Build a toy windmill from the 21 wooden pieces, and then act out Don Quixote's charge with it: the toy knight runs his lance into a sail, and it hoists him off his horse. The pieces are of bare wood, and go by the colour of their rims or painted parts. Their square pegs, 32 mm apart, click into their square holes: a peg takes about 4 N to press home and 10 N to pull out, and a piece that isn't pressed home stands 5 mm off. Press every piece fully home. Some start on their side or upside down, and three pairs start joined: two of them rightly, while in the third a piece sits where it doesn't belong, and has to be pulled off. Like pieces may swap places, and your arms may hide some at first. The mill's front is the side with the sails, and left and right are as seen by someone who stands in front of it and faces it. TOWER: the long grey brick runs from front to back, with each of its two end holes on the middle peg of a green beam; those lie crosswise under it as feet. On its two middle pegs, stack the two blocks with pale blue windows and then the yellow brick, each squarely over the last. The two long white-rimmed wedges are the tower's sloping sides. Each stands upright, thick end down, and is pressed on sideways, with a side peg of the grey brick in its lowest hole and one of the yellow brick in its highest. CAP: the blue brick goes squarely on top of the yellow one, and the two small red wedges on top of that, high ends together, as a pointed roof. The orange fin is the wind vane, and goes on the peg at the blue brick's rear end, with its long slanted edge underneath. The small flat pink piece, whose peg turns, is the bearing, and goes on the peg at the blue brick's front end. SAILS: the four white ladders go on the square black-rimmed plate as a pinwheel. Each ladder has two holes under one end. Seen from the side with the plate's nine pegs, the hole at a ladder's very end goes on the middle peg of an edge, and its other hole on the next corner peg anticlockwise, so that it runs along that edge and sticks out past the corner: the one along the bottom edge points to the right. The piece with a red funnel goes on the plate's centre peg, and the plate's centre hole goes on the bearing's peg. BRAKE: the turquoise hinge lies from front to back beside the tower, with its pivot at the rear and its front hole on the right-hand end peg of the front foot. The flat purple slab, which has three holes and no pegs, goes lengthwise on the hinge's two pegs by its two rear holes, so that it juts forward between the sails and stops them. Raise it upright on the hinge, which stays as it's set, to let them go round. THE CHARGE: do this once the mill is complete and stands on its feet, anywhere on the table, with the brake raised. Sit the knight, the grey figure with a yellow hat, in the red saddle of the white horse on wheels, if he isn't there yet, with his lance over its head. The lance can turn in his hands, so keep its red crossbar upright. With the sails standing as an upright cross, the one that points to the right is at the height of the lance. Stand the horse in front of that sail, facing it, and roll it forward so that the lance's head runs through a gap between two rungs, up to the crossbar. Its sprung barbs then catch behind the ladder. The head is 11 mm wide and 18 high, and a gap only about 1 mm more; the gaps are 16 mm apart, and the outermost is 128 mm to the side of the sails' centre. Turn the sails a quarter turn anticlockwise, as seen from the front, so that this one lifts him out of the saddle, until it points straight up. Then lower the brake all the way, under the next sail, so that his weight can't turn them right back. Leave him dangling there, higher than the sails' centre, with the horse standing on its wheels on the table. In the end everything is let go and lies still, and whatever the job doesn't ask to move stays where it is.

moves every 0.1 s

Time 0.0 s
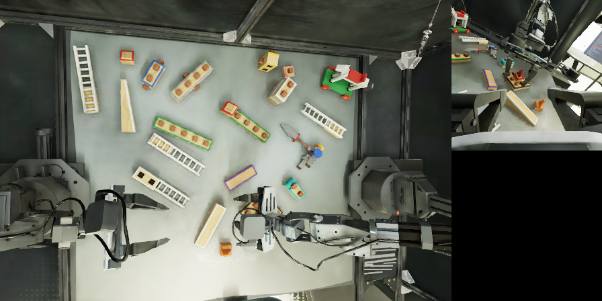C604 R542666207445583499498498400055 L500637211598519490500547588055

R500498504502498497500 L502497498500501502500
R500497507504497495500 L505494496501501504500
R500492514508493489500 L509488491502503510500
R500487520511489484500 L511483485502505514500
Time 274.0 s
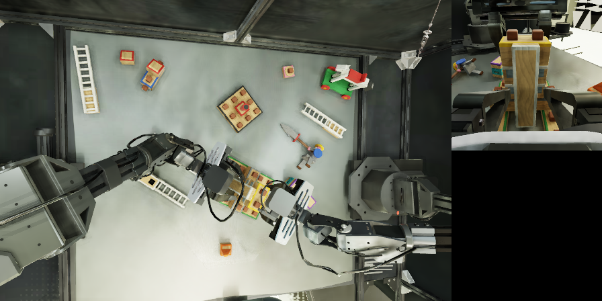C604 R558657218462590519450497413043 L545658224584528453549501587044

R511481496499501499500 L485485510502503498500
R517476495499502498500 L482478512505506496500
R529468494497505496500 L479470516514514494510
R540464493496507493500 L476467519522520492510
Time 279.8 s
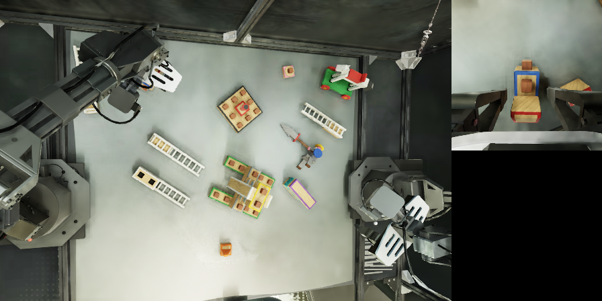C604 R612630208499600498432498427044 L491674296501600499587499451053

hold
hold
hold
L499500500500500500460
L500500501501500500460
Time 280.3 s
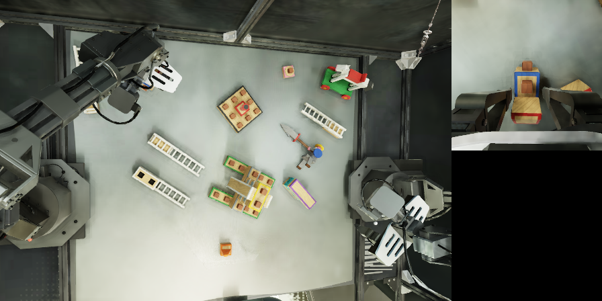C604 R612630208499600498432498427044 L491674296501600499587499451036

L500500500500500500460
L499500500500500500469
L500499501501500500469
L500500501500500500469
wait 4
L500498501
L500497500
L502493500
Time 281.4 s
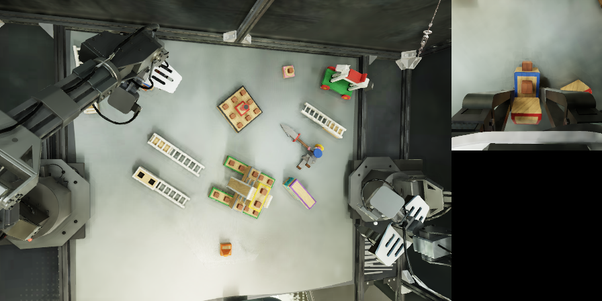C604 R612630208499600498432498427044 L491674296501600499587499451031

L503488501
L514480499
L526471499
L544461493
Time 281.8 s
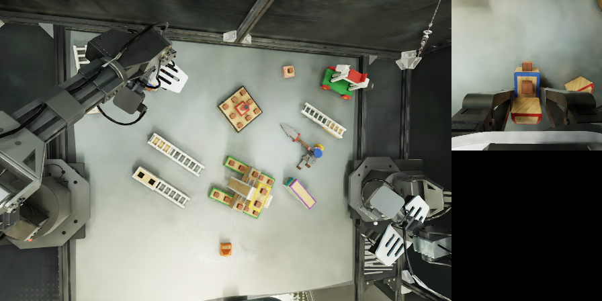C604 R612630208499600498432498427044 L495669294500600498587499451031

L555455489502500499490
L563452481
L566453475502500499490
L564454468
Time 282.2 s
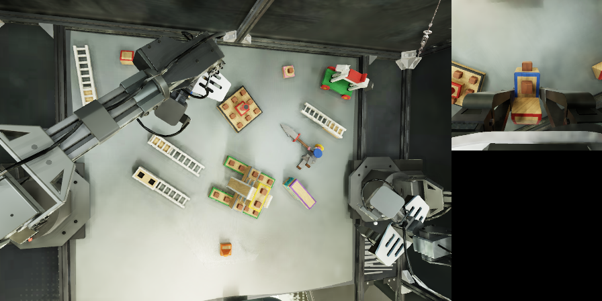C604 R612630208499600498432498427044 L513656289500600499588499452031

L562455462501499500490
L558456455
L554457450
L549460442500500499490
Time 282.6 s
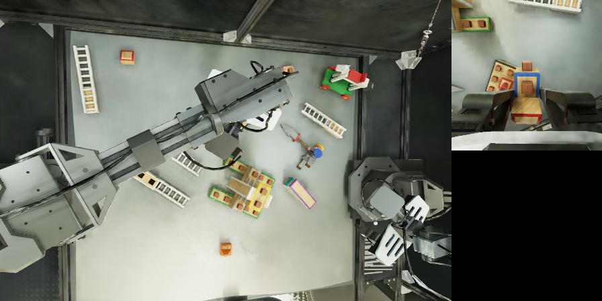C604 R612630208499600498432498427044 L536641272499600499589501454031

L545462438501499498490
L538466432
L533469428500499499490
L525478425
